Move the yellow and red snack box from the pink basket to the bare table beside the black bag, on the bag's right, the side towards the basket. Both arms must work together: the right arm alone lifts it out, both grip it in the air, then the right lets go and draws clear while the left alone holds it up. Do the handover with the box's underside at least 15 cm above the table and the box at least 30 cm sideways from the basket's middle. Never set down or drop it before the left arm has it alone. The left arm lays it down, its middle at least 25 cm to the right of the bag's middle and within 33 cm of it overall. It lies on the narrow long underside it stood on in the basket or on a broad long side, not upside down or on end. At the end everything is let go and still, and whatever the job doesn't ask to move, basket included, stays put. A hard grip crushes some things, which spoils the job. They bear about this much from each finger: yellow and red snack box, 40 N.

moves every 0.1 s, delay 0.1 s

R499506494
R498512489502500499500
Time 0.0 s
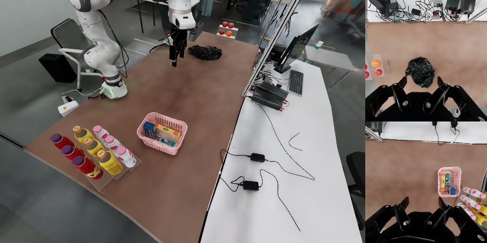C554 R499603419500600500462500408090e394551472 L619598649498600499454498411091e518554704

R497522479503500498493
R496530470505500498493
R495533468506500497493
R496535468507500497495
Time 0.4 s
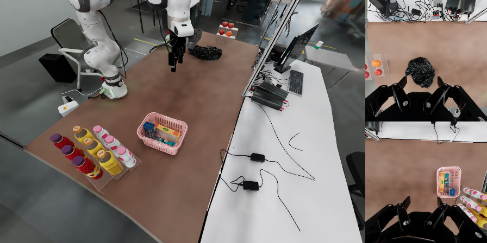C554 R498609412501600502461502408083e394552470 L619598649498600499454498411091e518554704

R497535468507500496495
R498532471507500496495
R498532471507500496494
R498532470506500496494
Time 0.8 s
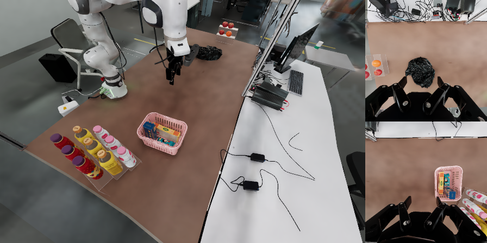C554 R496620402502600508461508408078e397553467 L619598649498600499454498411091e518554704

R498531471506500496494
R498532470506500496495
R498532470507500496495
R498531470506500496495
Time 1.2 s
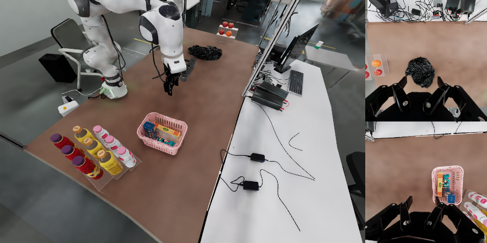C554 R494632392505599514460515409067e400555461 L619598649498600499454498411091e518554704

R499532469506500496495
R500533469506500495495
R501531470506500495495
R501532470505500496495
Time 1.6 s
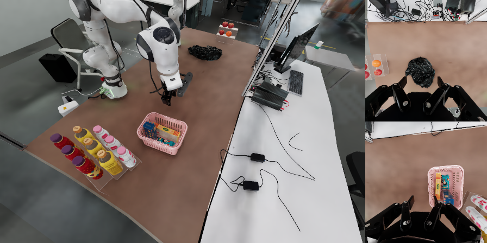C554 R492641385507598519460520410062e403558457 L619598649498600499454498411091e518554704

R502533470505500496495
R503532472505500496500
R504535473504500496500
R504536475504500496500
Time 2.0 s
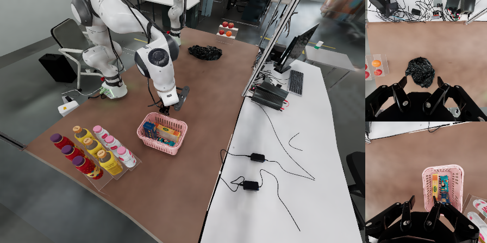C554 R490654377509597524460525412057e407562450 L619598649498600499454498411091e518554704

R505535478503499497500
R505525483503499497500
R506520487502500497500
R507516490501500497500
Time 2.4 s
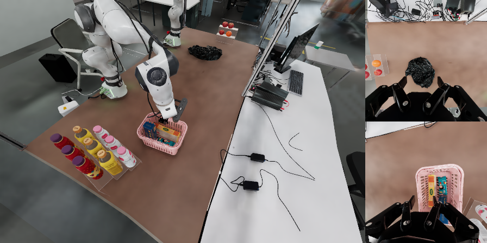C554 R490664373509596526461528412057e410566446 L619598649498600499454498411091e518554704

R506514492501500497500
R505512494
R505511494
R504507495
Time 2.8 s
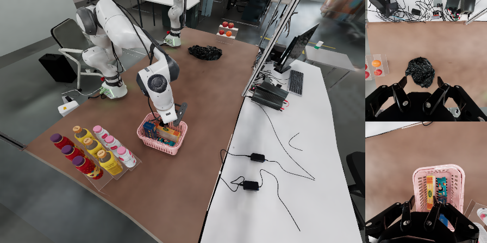C554 R490667372509596526461528412057e411567445 L619598649498600499454498411091e518554704

R504506495
R504506496
R504507496
R504509497
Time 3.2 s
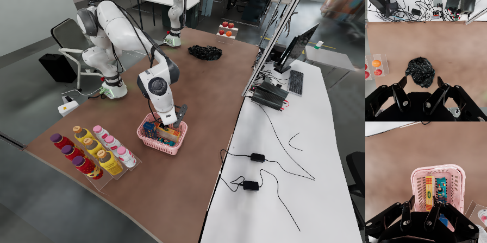C554 R491670371509596526461528412057e412568444 L619598649498600499454498411091e518554704

R503507497
R503505498
R503502498
R503500499
